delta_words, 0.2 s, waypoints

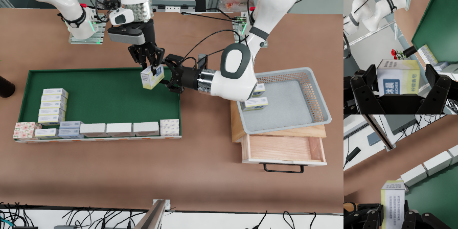R -82 653 383, 8 85 -53, -88 31 36, 34. L -53 697 408, -88 28 37, 6 86 -51, 84. Camera 1071, 0 95 32, 100 0 0

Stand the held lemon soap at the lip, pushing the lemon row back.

R left 27 down 11 near 9 tipaway 2 cw 3 close 33 L right 46 up 6 near 16 tipnear 3 cw 2 tipright 5 close 1
